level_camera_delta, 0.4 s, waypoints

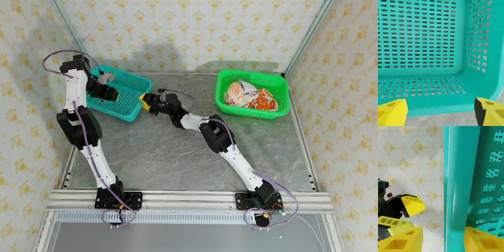R -234 849 633, -94 -2 34, -2 100 1, 36. L -373 788 606, 28 94 21, 92 -20 -32, 61. Camera 956, 0 87 50, 100 0 0

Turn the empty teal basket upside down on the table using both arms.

R501512506497504497494 L500500500500500500499
